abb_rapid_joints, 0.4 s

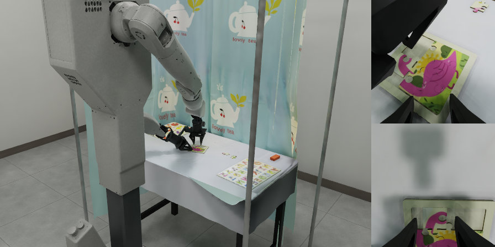R joints -45 1 80 25 -73 -45 -11, 626 33 27, 13 7 -99, 36 -93 -2, 42. L joints 14 20 -52 -57 26 -1 3, 554 35 17, 66 -49 -57, -60 -80 -1, 39. Torso joints -70. Base. Head 0 51. Camera -947 -1205 883, 72 61 -34, 65 -76 0
T_ROB_R: MoveAbsJ [-45.0,0.9,79.7,24.7,-73.0,-44.8,-10.8], vmax, fine, tool0;
T_ROB_R: g_MoveTo 41.5;
T_ROB_L: MoveAbsJ [14.1,20.0,-52.2,-57.3,26.1,-1.1,2.9], vmax, fine, tool0;
T_ROB_L: g_MoveTo 39.0;
Set_torso [-70.3];
Set_base [0.0,0.0,0.0];
Set_head [0.0,51.4];

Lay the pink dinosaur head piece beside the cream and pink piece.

T_ROB_R: MoveAbsJ [-45.2,3.5,81.0,18.4,-72.0,-43.8,-6.6], vmax, fine, tool0;
T_ROB_R: g_MoveTo 43.0;
T_ROB_L: MoveAbsJ [13.8,19.9,-52.6,-56.6,26.1,-0.4,3.0], vmax, fine, tool0;
T_ROB_L: g_MoveTo 39.5;
Set_head [0.0,51.3];
